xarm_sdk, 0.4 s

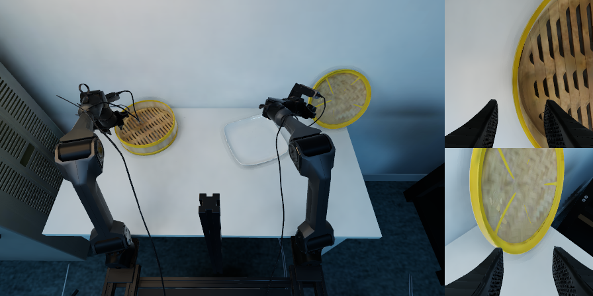R 488 -367 173, 44 -76 -47, -77 -59 23, 41. L 441 399 117, 22 11 -97, 47 -88 1, 38. Camera -194 -36 920, 55 1 -83, -1 -100 -1
right.set_servo_cartesian([488.2, -367.1, 172.8, 153.7, -58.1, -29.8])
right.set_gripper_position(348)
left.set_servo_cartesian([441.4, 398.7, 117.1, 179.3, -14.2, 28.5])
left.set_gripper_position(327)

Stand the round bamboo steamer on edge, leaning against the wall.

right.set_servo_cartesian([488.2, -367.1, 172.7, 153.7, -58.1, -29.8])
right.set_gripper_position(360)
left.set_servo_cartesian([447.6, 404.4, 73.7, 180.0, -13.9, 28.8])
left.set_gripper_position(336)
